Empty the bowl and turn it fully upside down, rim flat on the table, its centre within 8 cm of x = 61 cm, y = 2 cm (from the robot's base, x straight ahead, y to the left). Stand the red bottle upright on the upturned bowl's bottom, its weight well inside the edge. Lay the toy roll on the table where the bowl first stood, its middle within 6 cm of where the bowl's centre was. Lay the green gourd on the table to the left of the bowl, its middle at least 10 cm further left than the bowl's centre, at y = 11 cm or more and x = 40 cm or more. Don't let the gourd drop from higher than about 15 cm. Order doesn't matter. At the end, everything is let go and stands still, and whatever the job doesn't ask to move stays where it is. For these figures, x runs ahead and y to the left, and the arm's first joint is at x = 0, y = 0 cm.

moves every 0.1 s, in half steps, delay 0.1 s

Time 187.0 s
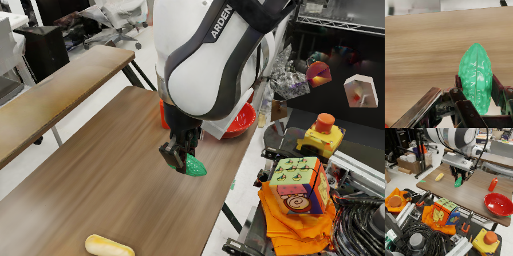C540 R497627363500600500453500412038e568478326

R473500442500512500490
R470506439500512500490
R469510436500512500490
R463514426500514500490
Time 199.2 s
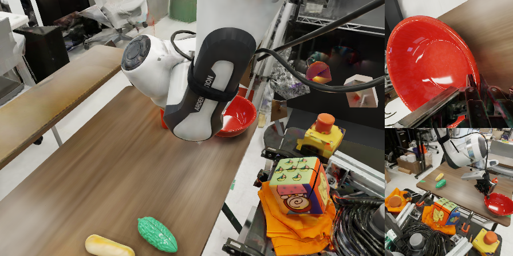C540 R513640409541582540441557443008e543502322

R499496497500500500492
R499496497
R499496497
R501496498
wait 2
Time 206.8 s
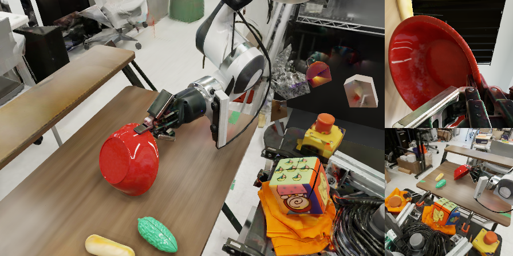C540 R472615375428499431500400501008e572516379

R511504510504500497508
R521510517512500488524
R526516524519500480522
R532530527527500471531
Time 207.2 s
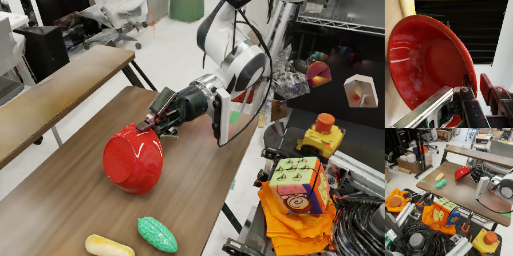C540 R473615377428502430499400498023e572515378

R531540524532500462521
R526552515536500458534
R521560508537502456528
R514564498535502457535
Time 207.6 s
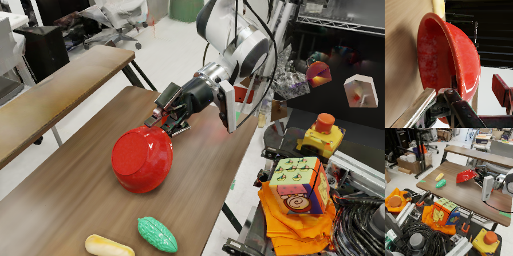C540 R477621382430524432485403481052e571509375

R511564492531502459525
R510554489523502467516
R511548492517502475513
R512542495511504481506
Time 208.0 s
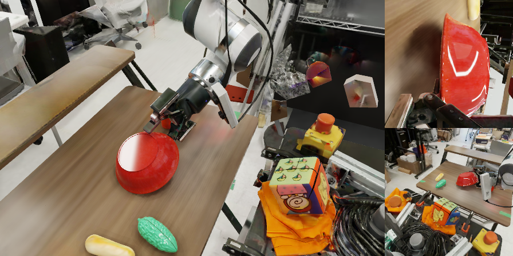C540 R477629382436545438469411466083e567504369

R513538500508504484505
R513536500506504487500
R511530501503504488500
R509530500503504490500
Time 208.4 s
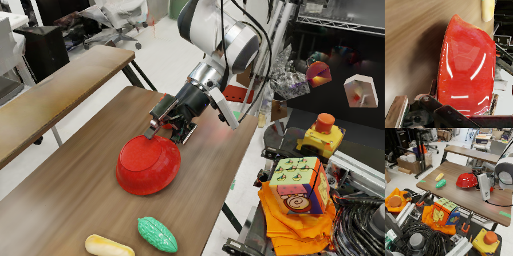C540 R478633382438551440465414462088e566504367

R507532499502502492500
R507534499500502491500
R505532498499502493500
R503530499499502493500
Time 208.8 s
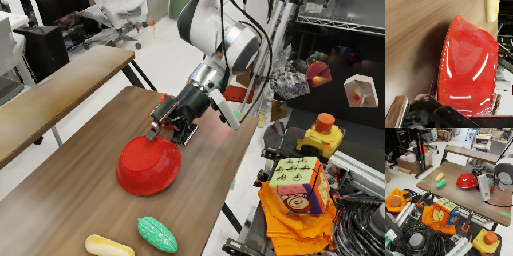C540 R479635382439553441464415461088e566504367

R503528499499502493500
R500526500501502494500
R500524500501502494500
R500524500500502496500
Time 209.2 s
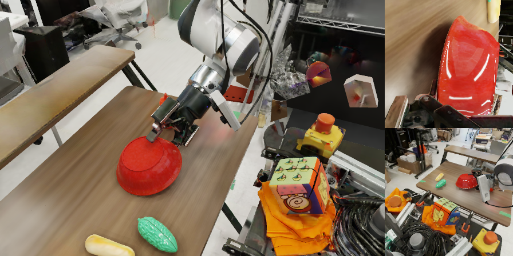C540 R479635382439553441463415461088e565504367

R498520499
R498516499
R496508503
R494502504
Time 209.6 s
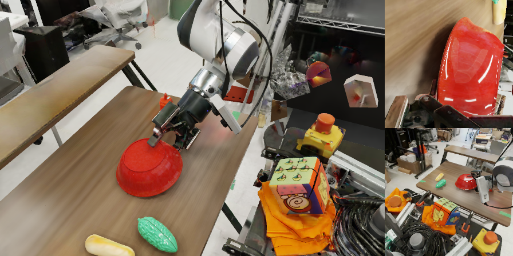C540 R480638381440554441462416462088e565505367

R495498506
R496496505
hold
hold
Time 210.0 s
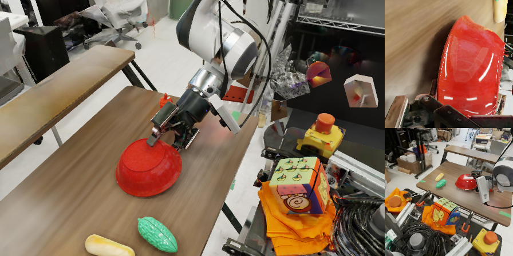C540 R479638382440554441461416462088e564506367

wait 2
R513500509
R523500520
R534500530
R541496535
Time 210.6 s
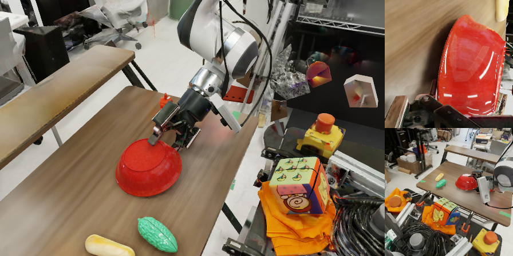C540 R480639384440555442461417461088e565506368

R535470528502498496500
R529446523506498492500
R522406511518498482500
R515372501526498475500
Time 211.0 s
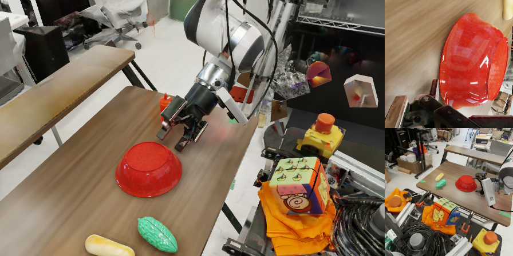C540 R485638389442559444458419459088e566503367

R510374471536494468484
R506388443541490467484
R503428412539486470486
R502464396537482474500
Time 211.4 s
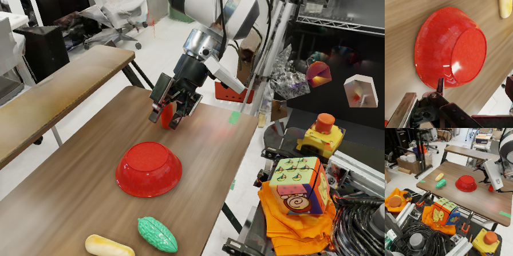C540 R482622389453575453449433445074e568491355

R510490411528486480500
R512506417528484480500
R509508422528484480500
R508506433524484483500
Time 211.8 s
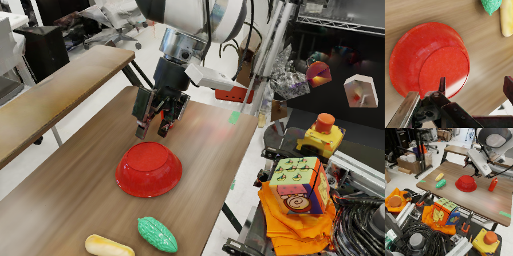C540 R478620375466586462448449431072e566484343

R500502427526484484500
R496500422528482483500
R500498431526484484500
R497498425528484485500
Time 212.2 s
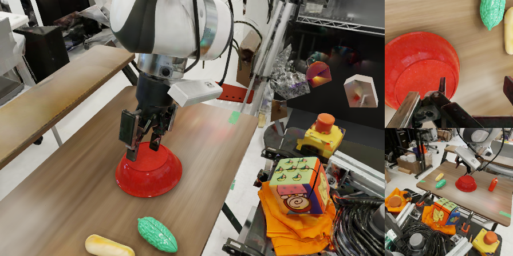C540 R474623363477593471451463421072e563484336

R496500422528482485500
R499500433525484485500
R497504429525484485500
R495510428525486485500
